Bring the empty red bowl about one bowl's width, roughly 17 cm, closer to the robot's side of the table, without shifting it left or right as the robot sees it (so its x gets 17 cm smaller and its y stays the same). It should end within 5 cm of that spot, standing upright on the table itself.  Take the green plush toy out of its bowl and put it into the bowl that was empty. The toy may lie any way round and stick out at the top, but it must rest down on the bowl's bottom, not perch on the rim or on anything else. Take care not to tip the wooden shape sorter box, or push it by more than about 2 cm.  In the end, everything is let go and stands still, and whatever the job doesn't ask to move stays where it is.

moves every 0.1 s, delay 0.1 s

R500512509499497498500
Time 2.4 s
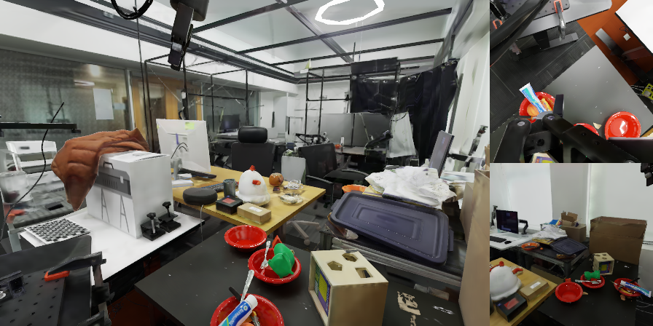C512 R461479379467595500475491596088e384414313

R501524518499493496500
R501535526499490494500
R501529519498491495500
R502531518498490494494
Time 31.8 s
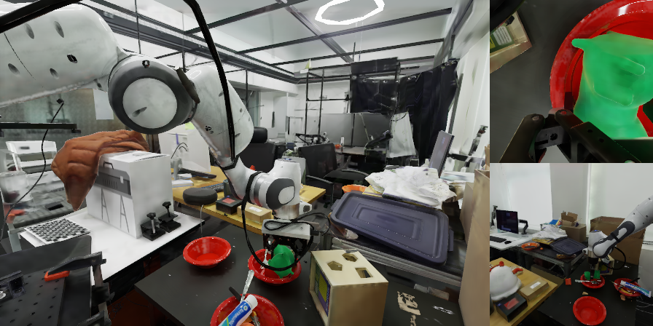C512 R533624413500600500404500527072e459492349

R498499499
R499498499
R499498499
R500498499
R500498499
R500498499500500500460
R500499499500500500460
R500499499500500501460
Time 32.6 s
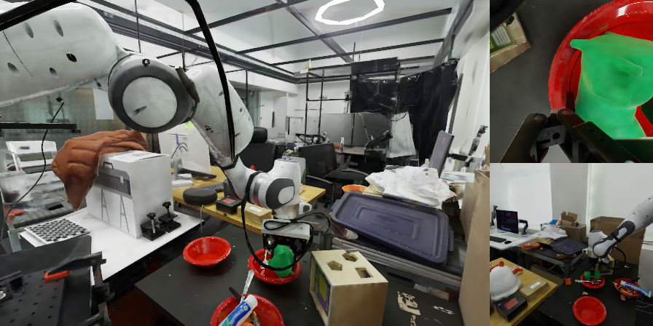C512 R533624413500600500404500526064e459492349

R499500500500500501460
R499501500500500501460
R499501500500500501460
R499501500500500500460
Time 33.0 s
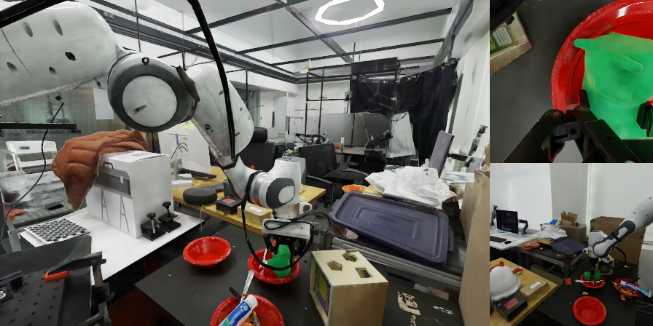C512 R533624413500600500404500527045e459491349

R499501500500500500460
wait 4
R500491500
R500482500
R500466500
R500451500
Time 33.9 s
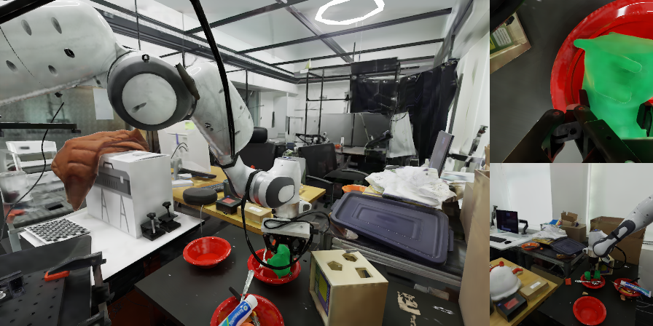C512 R532622413500600500404500526045e459489348

R484448504
R468451507
R454467509
R449481511
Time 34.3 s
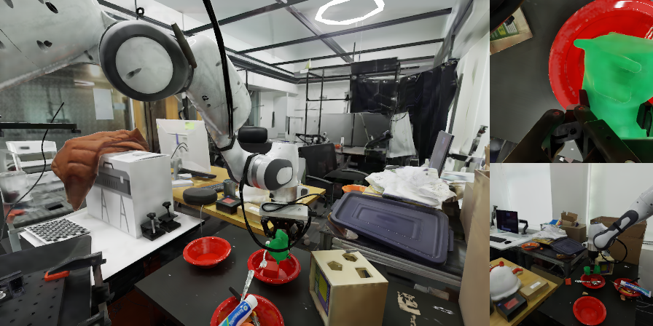C512 R529610416500600500403500525045e458479347

R451491511
R453496512
R456497513501502498490
R460496512501502497490
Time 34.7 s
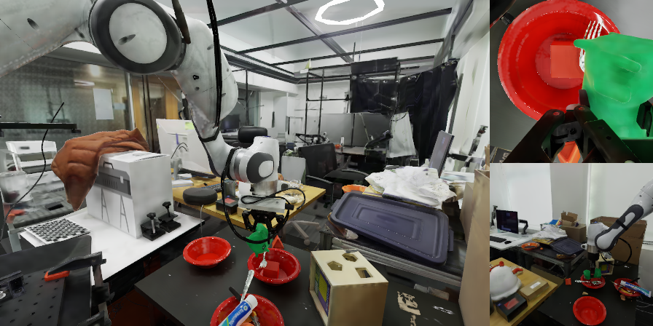C512 R513608419497600499403497525045e454469349

R461495513501502496490
R462494513500502496490
R463493513500502496490
R463493513500502496490
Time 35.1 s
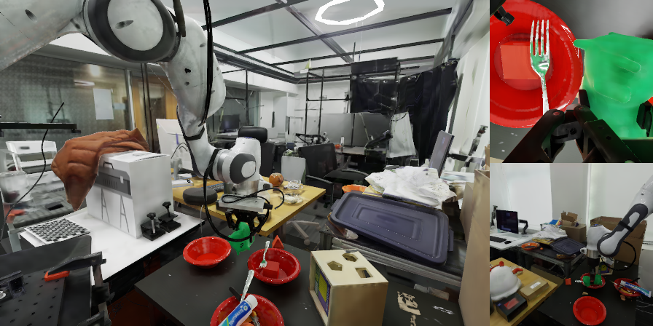C512 R498608423496600500403496525045e451465352

R464493514501502496490
R465494514501502495490
R465494515501502495490
R464494515501502496490
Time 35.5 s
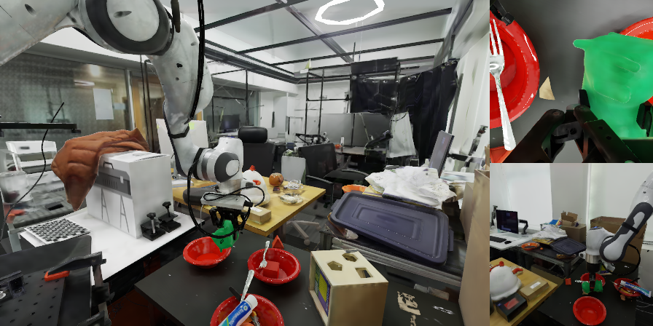C512 R484608427496600499403496525045e446461355

R465494516501502496490
R467500516501502496490
R468506516502502496490
R477508514502502496490
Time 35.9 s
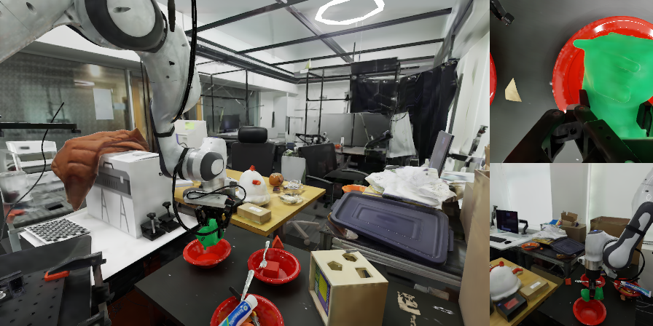C512 R470609431496600498403497525045e442458360

R490518511502502496490
R501526509502502496490
R508527509502502496490
R509530510503501497490
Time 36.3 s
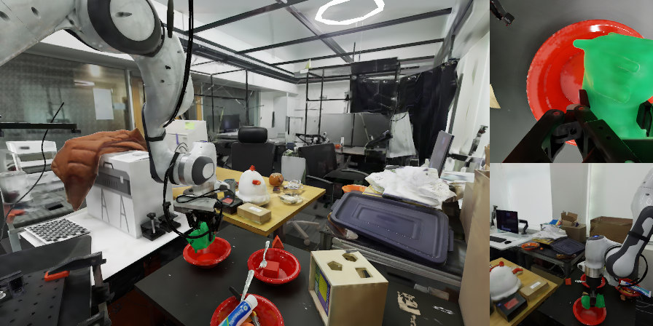C512 R463613431497600497403498526045e439459364

R511528513503501497490
R511525515503501497490
R511522516503501497490
R511520516503501496490
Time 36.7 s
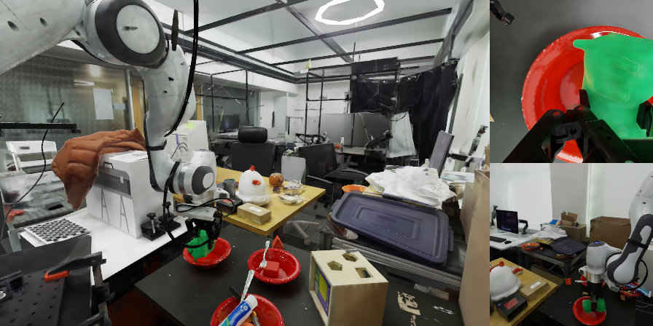C512 R463620430497600497403498526045e440464365

R511518516503501496490
R511515516503502496490
R510514516503502497490
R511514516503501497490
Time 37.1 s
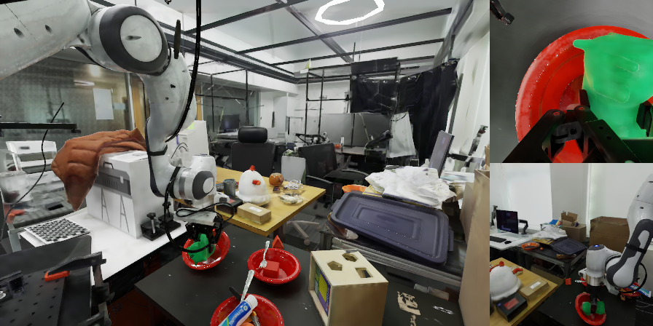C512 R463624430497600497403498526045e441467367

R511513515503501497490
R510513514503501497490
R510514514503501497490
R510513514503501497490
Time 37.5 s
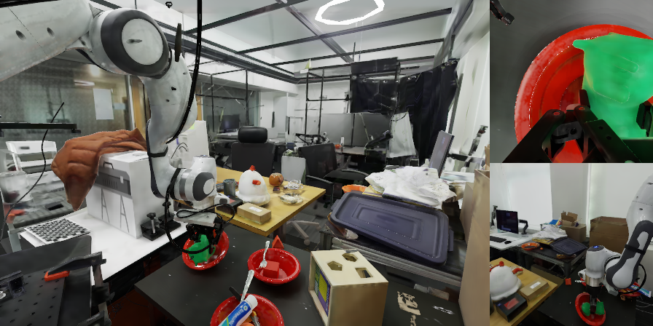C512 R463625431497600498403498526045e441468367

R510513513503501497490
R510513513503501497490
R510513513503501497490
R510512513503501497490
R510512513503501497490
R508512511502501497490
R508511510502501497490
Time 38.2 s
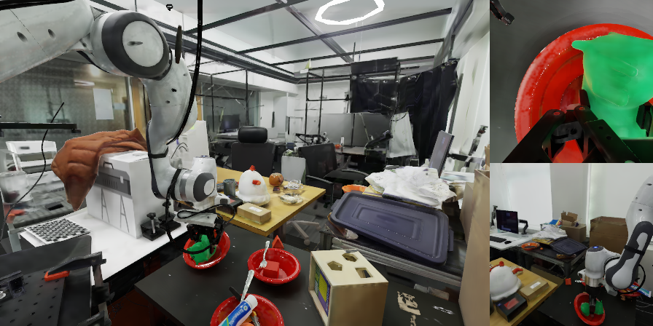C512 R464625432498600498403498526045e441469367

R507511510502501498490
R507511509502501498490
R507511509502501498490
R507511509502501498490
R507501510
R508492512
R509488518
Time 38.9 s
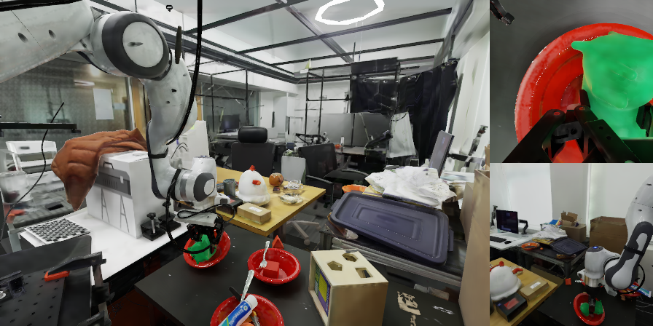C512 R464625432498600498403499526045e440469368

R510485523
R508486523
R507489520
R505492515
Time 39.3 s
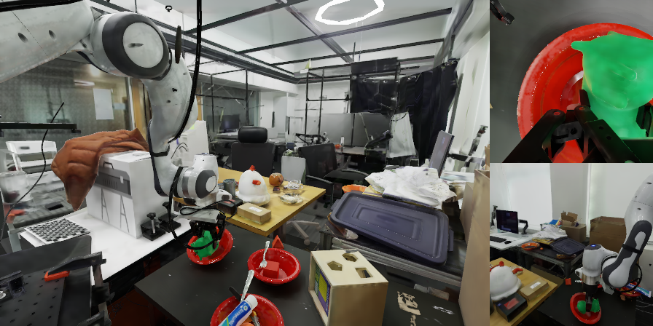C512 R466623436500600500403499526044e440469368

R504495511
R503496508
R502497507
R502497507
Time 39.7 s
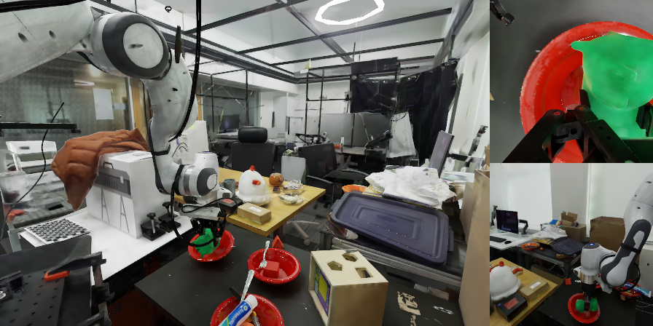C512 R467622438500600500403500526044e440469368

R502497507
R501498506
R500499504
R500500502
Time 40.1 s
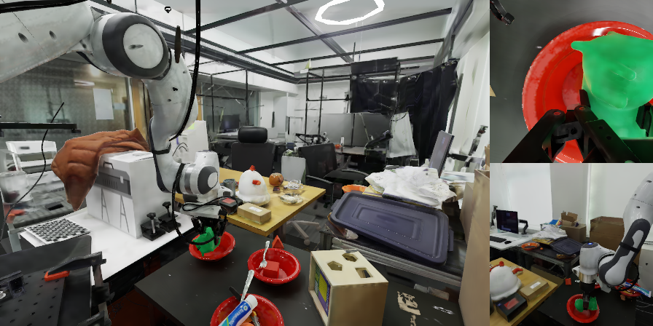C512 R467621439500600500403500526044e440469368

hold
hold
hold
hold
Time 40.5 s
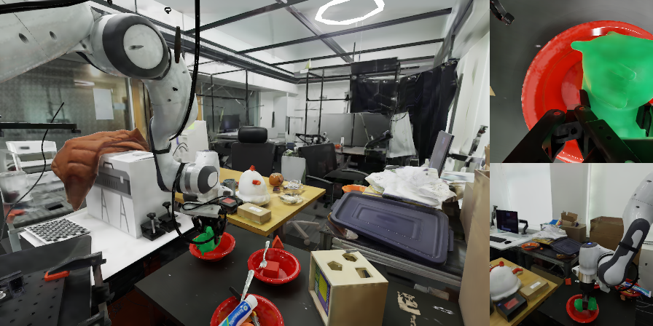C512 R467621440500600500404500527044e440469369

hold
hold
hold
R500492500
R500483500
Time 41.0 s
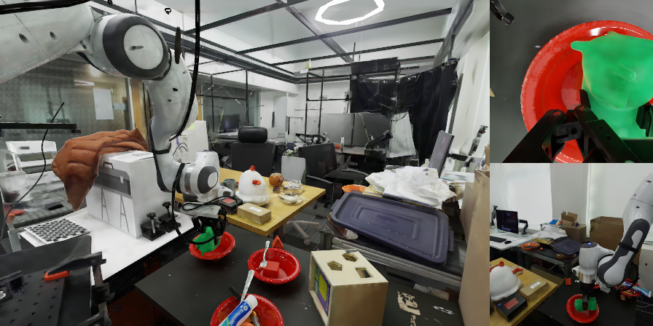C512 R467621440500600500404500527044e440469369

R502482505
R504482507
R505485507
R503489503
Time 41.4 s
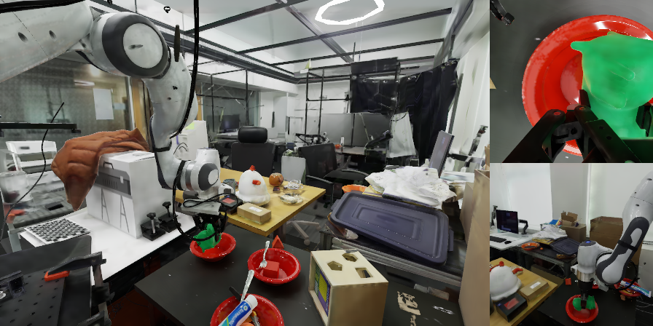C512 R468619442500600500404500528044e439468369

R503493502
R503495502
R503497504
R504499506
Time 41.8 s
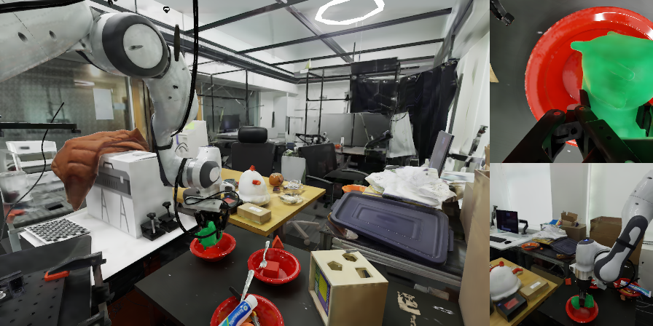C512 R469617444500600500404500528044e439468369

R503501506
R502502505
R501502503
hold
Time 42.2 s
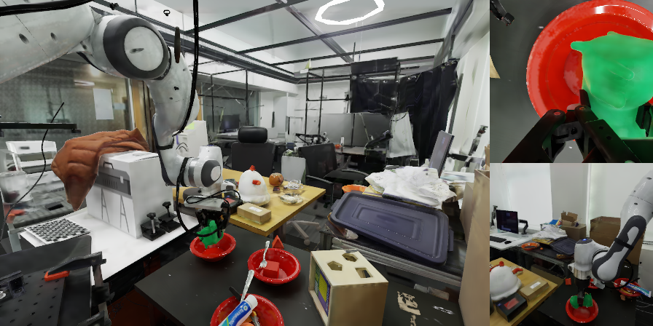C512 R470617445500600500404500529044e439469369

hold
hold
hold
hold
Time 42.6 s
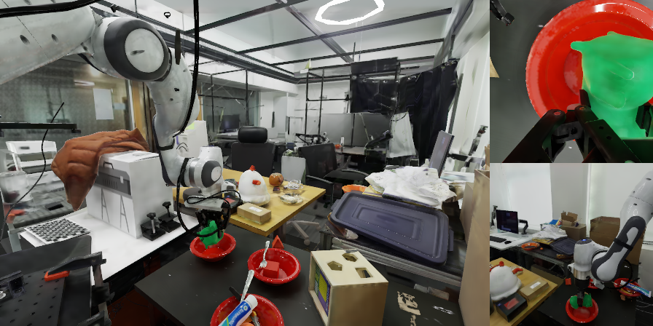C512 R470618445500600500404500528044e439470369

hold
hold
hold
hold
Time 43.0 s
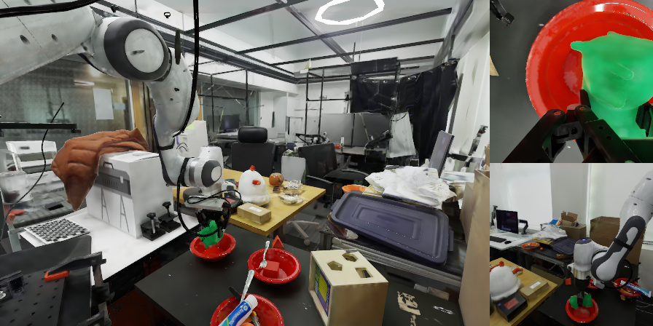C512 R470617446500600500404500527044e439470369

R500510499
R500520499
R500524500
R502525501
R502520497
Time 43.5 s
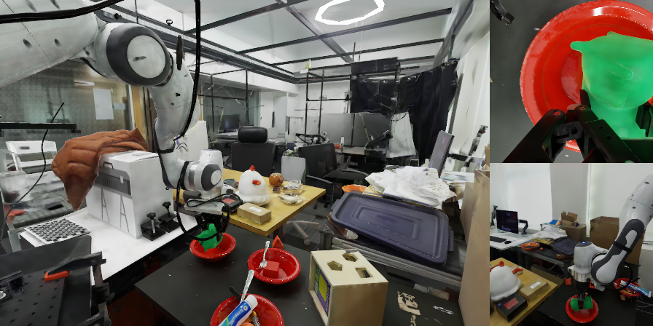C512 R469622445499600499404499527044e440472370

R502515494
R502510490
R501506488502499498490
R500504487502499498490
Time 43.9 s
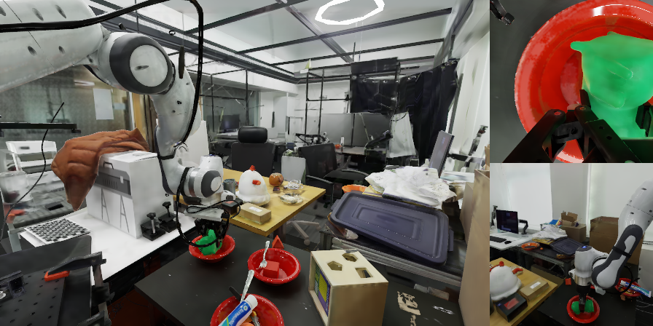C512 R468626443498600498404498527044e440476371

R499502488502499498490
R498501488502499498490
R498500486
R498500485
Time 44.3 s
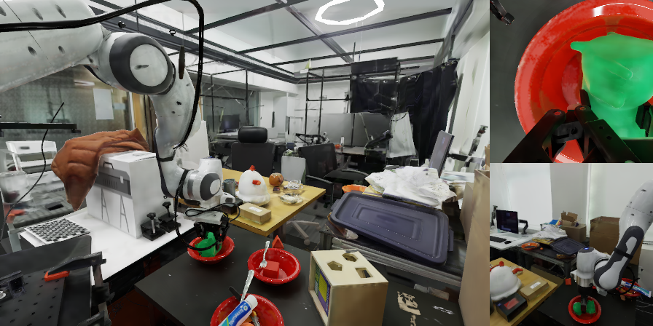C512 R468628441498600499404498527044e441476370

R498498486
R499498488
R499499489
R499499490
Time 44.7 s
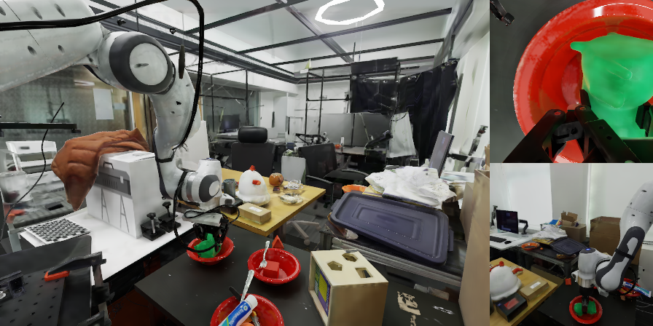C512 R467628440498600499404498527044e441476370

R500499490
R500499490
R500499490
R500499491
R500498493
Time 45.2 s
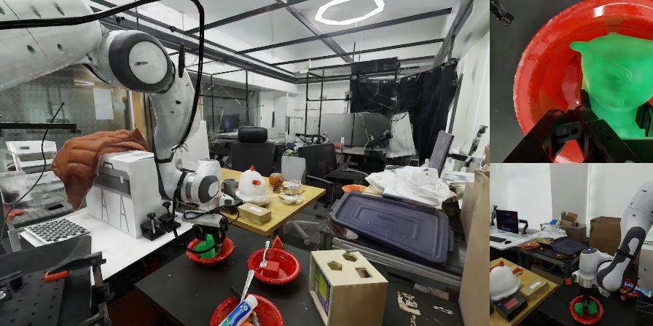C512 R467628439499600500403499526044e441475370

R500498496
hold
hold
R500499502
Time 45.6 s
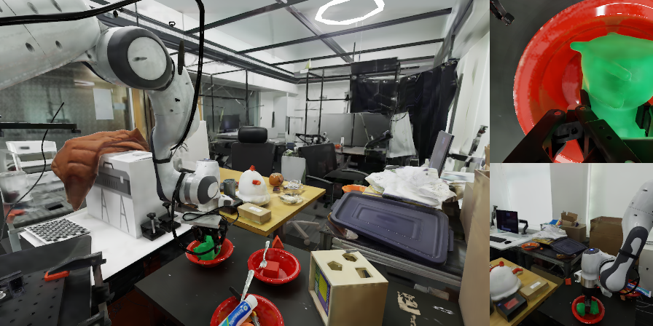C512 R467628437500600500403500525043e441474370

R500499503
R500499503
R500499503
R500499503
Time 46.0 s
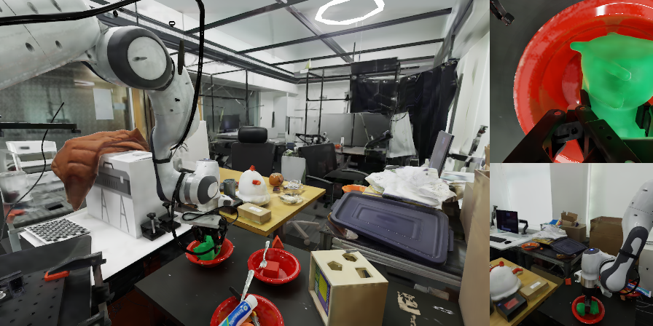C512 R467628437500600500404500526043e441474370

R500499503
R500499503
R500499503
R500499502
R500499502
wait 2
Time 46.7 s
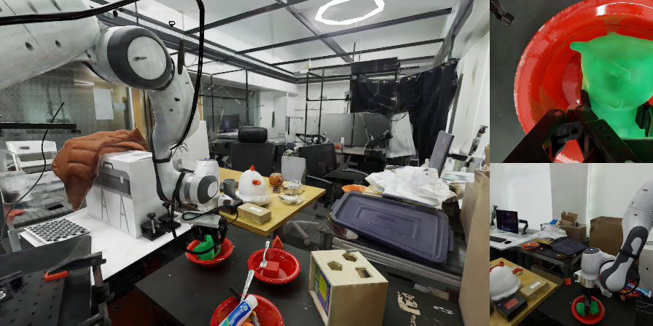C512 R467628437500600500404500526043e441474370

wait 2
R501501500500500500516
R501501500500500500516
R500501500500500500516
R500501500500500500510
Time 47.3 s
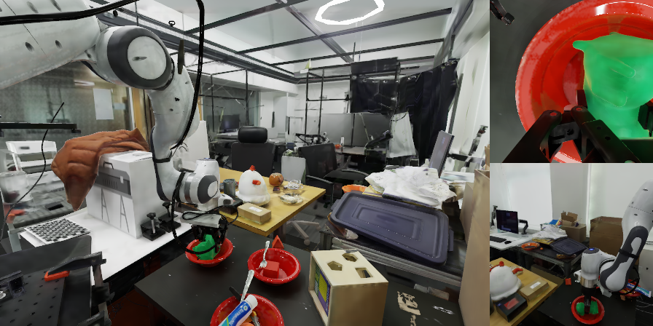C512 R467628437500600500404500526054e441474370

hold
hold
hold
hold
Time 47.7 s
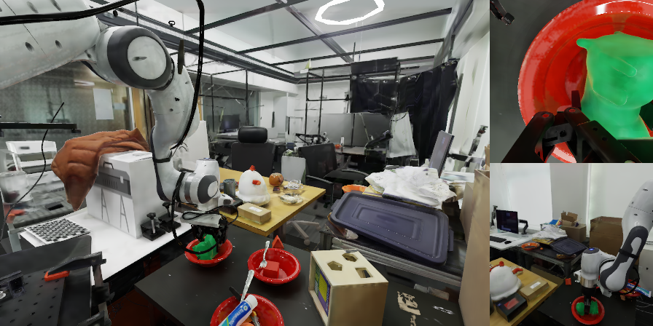C512 R467628437500600500404500526059e441473370

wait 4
R500483500
R500465500
R500447499
R498435495
R496432490498501501514
